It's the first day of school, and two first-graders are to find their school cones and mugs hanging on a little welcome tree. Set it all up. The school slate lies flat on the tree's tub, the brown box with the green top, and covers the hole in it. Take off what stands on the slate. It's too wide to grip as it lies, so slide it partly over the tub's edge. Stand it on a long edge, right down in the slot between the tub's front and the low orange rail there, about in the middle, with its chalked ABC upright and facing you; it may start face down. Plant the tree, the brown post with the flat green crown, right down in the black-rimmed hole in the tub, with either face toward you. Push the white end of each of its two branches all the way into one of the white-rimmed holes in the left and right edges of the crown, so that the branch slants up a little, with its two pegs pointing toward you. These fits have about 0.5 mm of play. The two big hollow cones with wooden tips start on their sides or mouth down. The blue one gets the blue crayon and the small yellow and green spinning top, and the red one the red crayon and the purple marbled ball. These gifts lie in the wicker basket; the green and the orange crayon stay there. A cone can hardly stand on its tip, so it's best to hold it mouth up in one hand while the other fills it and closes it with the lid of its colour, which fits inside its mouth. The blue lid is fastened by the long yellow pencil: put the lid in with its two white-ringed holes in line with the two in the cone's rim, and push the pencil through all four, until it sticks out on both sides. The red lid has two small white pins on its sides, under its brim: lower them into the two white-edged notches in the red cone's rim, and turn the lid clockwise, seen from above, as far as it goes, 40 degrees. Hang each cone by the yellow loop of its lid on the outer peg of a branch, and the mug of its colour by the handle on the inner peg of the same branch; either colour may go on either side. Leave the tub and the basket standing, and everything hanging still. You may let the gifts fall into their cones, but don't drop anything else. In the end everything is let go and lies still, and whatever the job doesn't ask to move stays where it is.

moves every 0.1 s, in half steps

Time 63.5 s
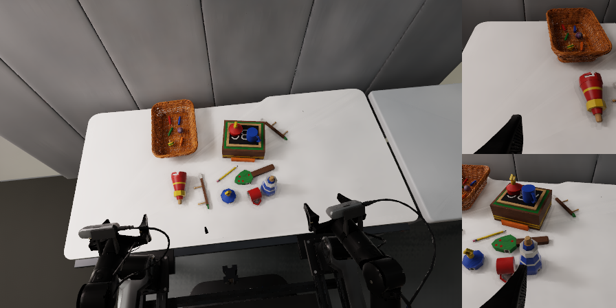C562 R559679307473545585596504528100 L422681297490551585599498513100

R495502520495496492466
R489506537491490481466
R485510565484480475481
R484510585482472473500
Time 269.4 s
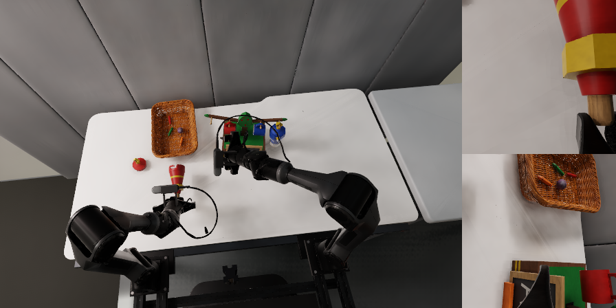C562 R488701361445561558506434575069 L445732327493580560599500512014

R484476445432526583500 L517472519511502491490
R486472445428528583500 L528452532517502485490
R488468445426528581500 L540414549528506478490
R490464445424526577500 L550388556534512474490
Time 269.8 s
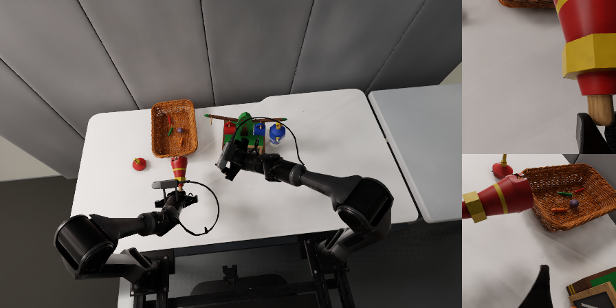C562 R486698352430554547542477588069 L450723333502573568599489510014

R492462445424522575500 L555368542538518477490
R494460447422522572500 L554362526540522481490
R498454452418520572500 L568372501537534489490
R499450454416520572500 L581386484535544495490
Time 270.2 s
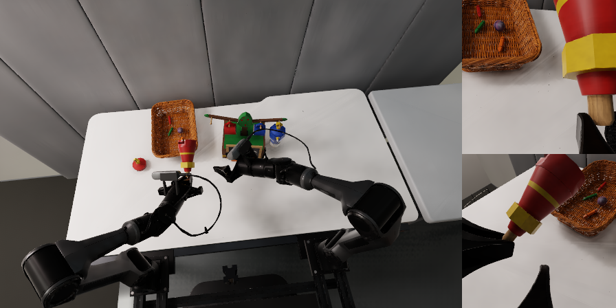C562 R486692343418543537553532579069 L461700337521555581597477491014

R501446458419518568500 L594414481530550502490
R503446462423516564500 L599438485526552506490
R504450472438512552500 L585464496518542507490
R503458480451508542500 L568480503512532507490
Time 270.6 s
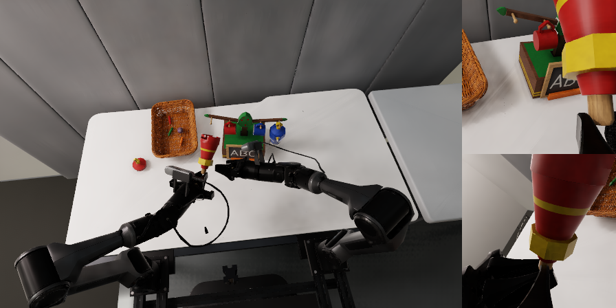C562 R486685337410531532544573552069 L476690335540545580591482464014

R501468488472504528500 L542496505506518504490
R498478494485502517500 L522502504502510502490
R498484498495500510500 L510502503
R498484500497500508500 L504502502
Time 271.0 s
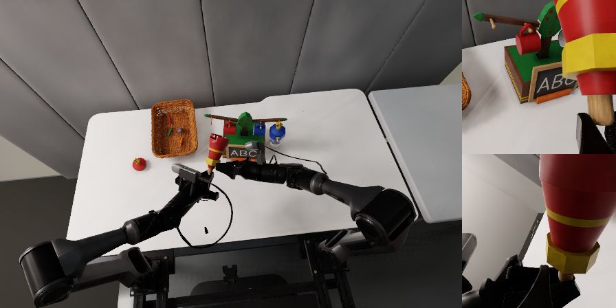C562 R487683336409528531540580545069 L480690335545544578589483457014

R498486500497498508500 L502502504
R498486500497498508500 L500502506
R498488500500500506500 L500502504
R498494500
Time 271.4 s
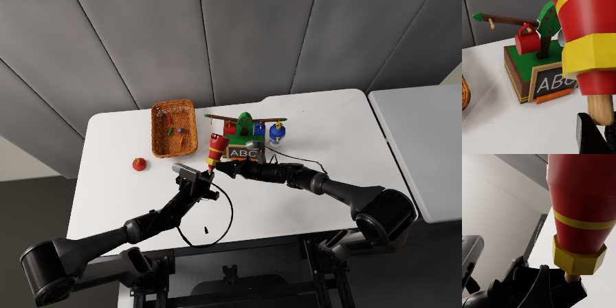C562 R487682336409526531538582543069 L480690335545544577589484457014

hold
hold
hold
hold
